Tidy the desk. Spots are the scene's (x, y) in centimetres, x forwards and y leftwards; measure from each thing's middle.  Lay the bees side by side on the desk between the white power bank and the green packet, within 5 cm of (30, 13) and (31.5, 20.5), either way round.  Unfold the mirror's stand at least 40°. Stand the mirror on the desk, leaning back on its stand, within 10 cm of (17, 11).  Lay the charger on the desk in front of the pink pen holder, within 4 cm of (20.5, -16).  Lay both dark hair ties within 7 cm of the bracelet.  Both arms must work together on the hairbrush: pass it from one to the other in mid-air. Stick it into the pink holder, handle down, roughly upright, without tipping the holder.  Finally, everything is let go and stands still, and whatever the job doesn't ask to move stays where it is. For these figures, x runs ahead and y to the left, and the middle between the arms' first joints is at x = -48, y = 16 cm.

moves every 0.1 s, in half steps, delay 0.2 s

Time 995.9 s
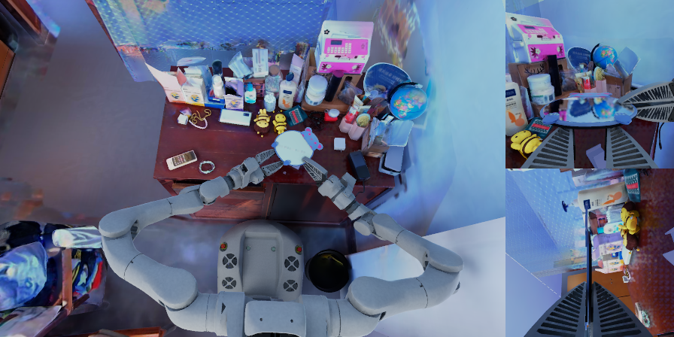C570 R546791365431495572481598489006e631738247 L526791371582524551552504415043e397722289

L500500500502500500495
L500500498502500500508
L502500498
L502498498
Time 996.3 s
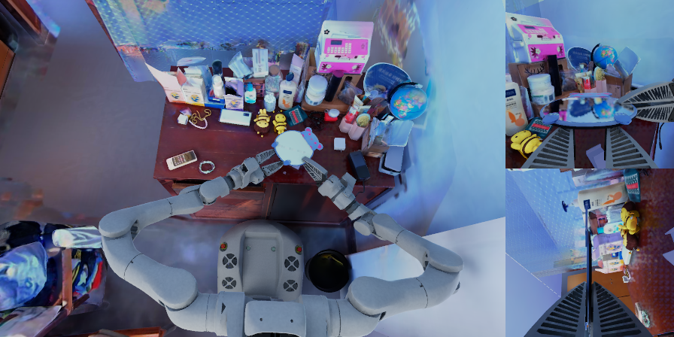C570 R546791365431495572482598489006e631738247 L526791371582524552552504415042e397722289

L500500500
L500508498498500496500
L498514496494498492500
L498522494494498494500
L496528494
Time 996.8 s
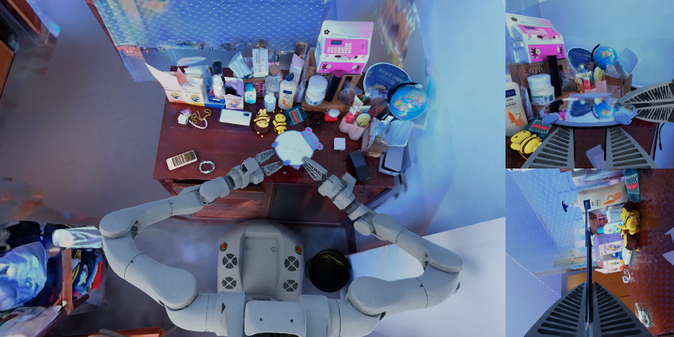C570 R546791365431495572482598489006e631738247 L526791371583523552552503415042e397723290

L496530494498500498500
R500496500 L494534492
R500496500 L494530492
R500496500 L496524494
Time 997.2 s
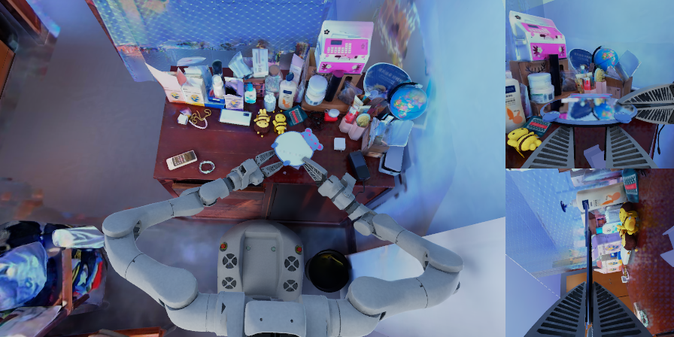C570 R546792365431496572482598488006e631738247 L526793371583521552553500415042e398725290

R500496500 L496520494
R500496500 L496518494
L496518494
L496518494
